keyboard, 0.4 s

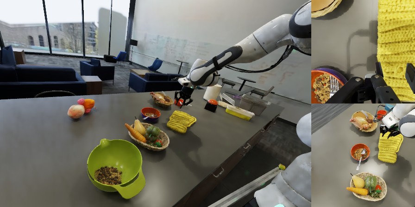R 251 349 799, -15 98 10, 89 18 -42, 37. Camera 476, 9 42 90, 98 -21 0

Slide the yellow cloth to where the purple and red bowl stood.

> d7 r10 s14 x1
